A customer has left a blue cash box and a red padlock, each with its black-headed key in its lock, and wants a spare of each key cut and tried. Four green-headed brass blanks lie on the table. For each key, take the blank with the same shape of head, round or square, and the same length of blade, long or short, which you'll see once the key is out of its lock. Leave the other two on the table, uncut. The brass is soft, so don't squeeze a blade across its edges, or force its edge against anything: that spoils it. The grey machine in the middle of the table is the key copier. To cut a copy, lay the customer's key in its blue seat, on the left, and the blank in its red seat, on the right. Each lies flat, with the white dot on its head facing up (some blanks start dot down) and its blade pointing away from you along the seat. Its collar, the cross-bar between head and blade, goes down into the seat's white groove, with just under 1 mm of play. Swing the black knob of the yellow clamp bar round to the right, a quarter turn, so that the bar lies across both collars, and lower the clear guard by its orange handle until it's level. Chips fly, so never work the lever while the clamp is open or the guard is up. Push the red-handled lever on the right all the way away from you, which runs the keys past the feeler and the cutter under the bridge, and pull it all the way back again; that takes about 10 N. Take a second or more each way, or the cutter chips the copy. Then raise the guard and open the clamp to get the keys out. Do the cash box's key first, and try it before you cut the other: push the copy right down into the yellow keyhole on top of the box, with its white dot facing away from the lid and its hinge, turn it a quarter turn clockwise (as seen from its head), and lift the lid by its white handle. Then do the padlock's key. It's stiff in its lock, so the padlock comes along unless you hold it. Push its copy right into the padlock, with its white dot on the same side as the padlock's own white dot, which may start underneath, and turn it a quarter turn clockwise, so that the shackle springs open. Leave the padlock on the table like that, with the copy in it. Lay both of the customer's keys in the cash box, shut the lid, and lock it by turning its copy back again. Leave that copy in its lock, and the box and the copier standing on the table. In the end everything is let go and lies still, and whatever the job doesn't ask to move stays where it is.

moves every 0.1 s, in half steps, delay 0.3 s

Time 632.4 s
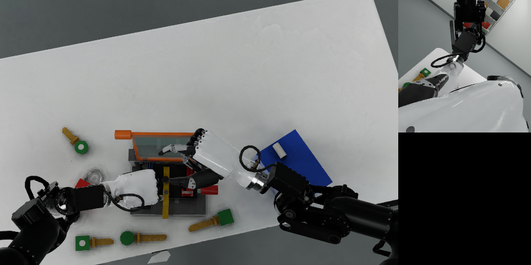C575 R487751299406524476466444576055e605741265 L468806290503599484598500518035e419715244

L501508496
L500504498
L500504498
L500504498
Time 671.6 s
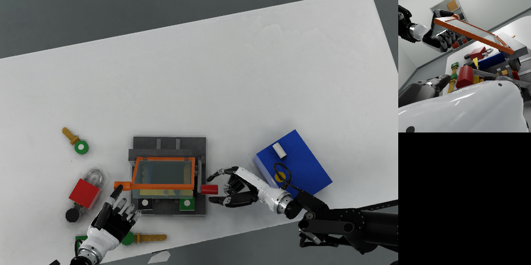C575 R509797294401507489493545589047e612736263 L459777292525471592504596529020e402724203

L499560476
L500560482
L499548490
L499536494
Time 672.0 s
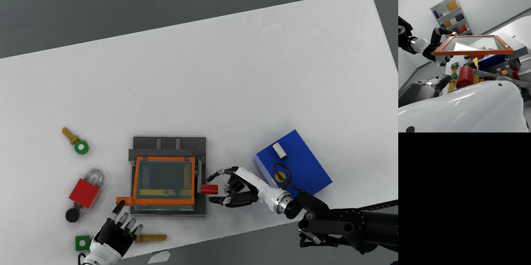C575 R509797294401507489493545589047e612736263 L459788285525471593505596528020e404728201

L501520496
L500508498
hold
hold
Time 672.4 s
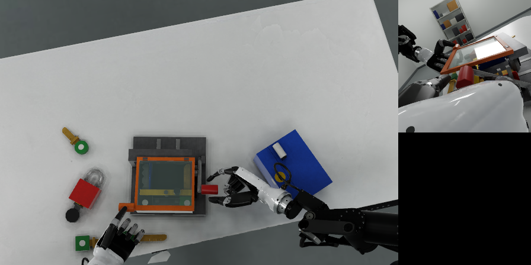C575 R509797294401507489493545589047e612736263 L459796283525472593505596528020e407732201

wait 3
L500504498
L500506498
L500508500498502500490
L500508500
L500506500
L500506500
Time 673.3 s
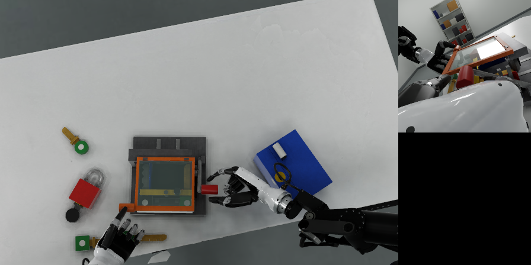C575 R509797294401507489493545589047e612736263 L459797283525472593505596528020e408733201

L500506500
L500506500
L500500500
hold
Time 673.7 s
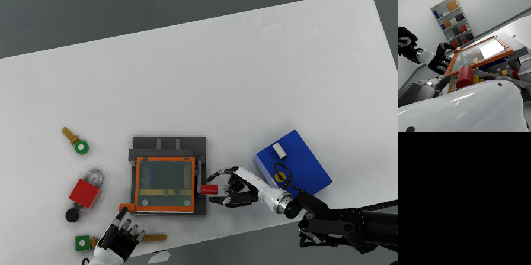C575 R509797294401507489493545589047e612736263 L459798283525473593505596527020e408733201

L498500500
L500500500
L500500500
R500500500498502498460
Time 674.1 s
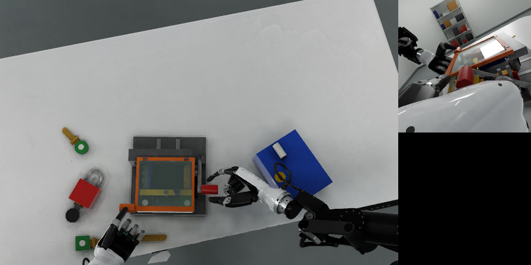C575 R509797294401507489493545589047e612736263 L459798283525472593505596527020e408734201

R500500500498502498460
R500500500500500500473
R500500500500500500482 L500500498
R500500500500500500482
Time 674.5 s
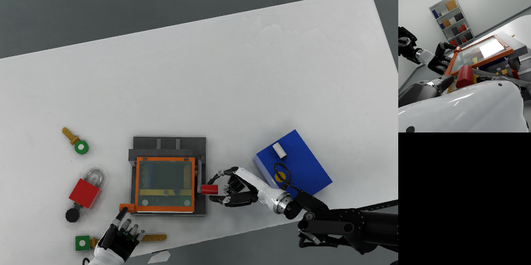C575 R509797294401508489494545589027e612736263 L459798283525473593505596527020e408733201

R500500500500500500482
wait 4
R499494506
R500488512
R499480520
R501476526500500502490
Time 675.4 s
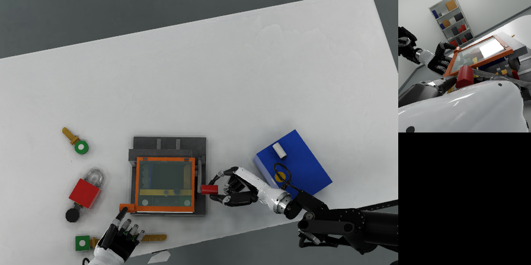C575 R509797294401508489494545589023e612736263 L459798283525473593505596527020e408733201

R502472534498500502490
R501470540
R500472548498500500490
R501474551
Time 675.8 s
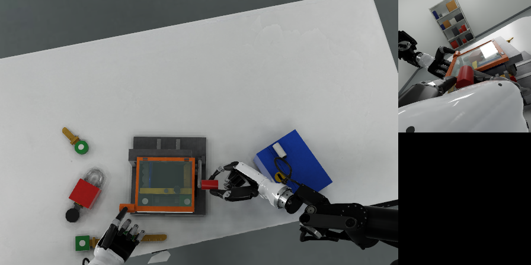C575 R509794298401508489493547588023e612734265 L459798283525473593505596527020e408733201

R500476559500502500490
R501476567
R501484567500504500490
R502492559
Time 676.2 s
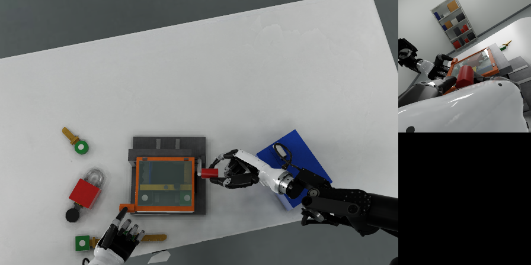C575 R509790304401507487492550586023e612731268 L459798283525473593505596527020e408733201

R502498559498502500490
R502502559
R503508557498502500490
R503512555496502499490
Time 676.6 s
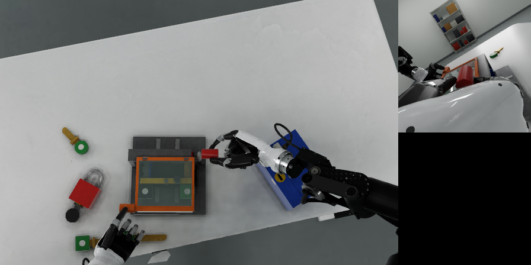C575 R509787315401507487492551586023e609729271 L459798283525473593505596527020e408733201

R503518553
R503524553498502498490
R502528549496502498490
R503528543
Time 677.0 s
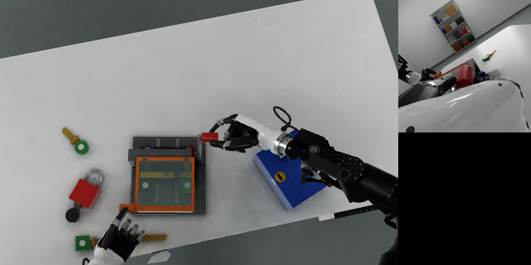C575 R509789327401506487492553584023e602731274 L459798283525473593505596527020e408733201

R502524531
R503520523498502500490
R502512512
R503506506
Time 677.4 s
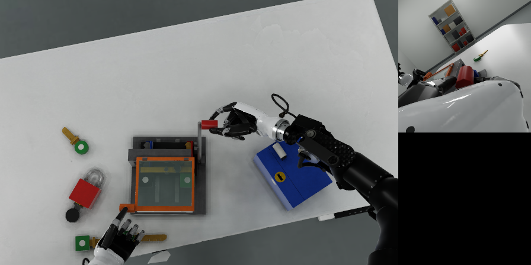C575 R509793334401506487492555583023e596733276 L459798283525473593505596527020e408733201

R503504504
R503502504
R504502502
R504502502
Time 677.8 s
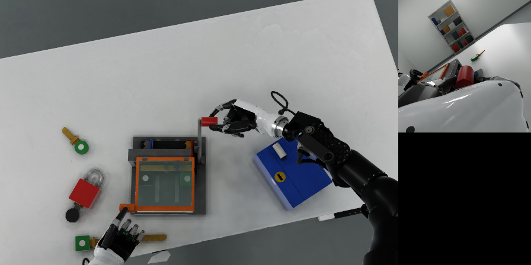C575 R509795336401506487492555583023e593734277 L459798283525473593505596527020e408733201

R504502502
R504502502
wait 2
R501504504
R503506506
R503506506
R501506506
R501508506
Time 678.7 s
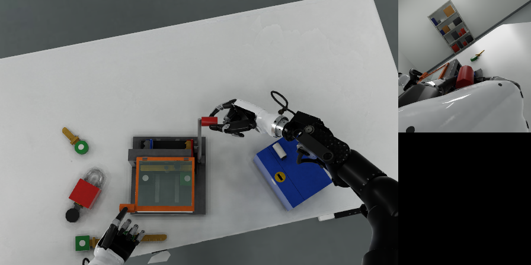C575 R509795336401506487492555583023e592734277 L459798283525473593505596527020e408733201

R501508506
R501508506
R501508506498500498490
R501508506
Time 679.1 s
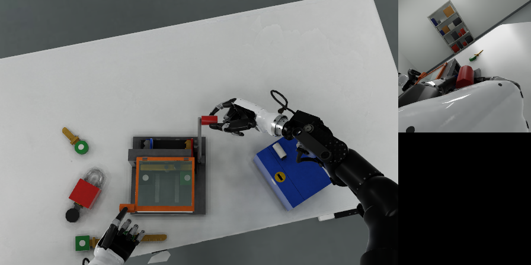C575 R509796337401506487492556583023e591735277 L459798283525473593505596527020e408733201

R501508506
R500500500500500500490
R500500500
hold
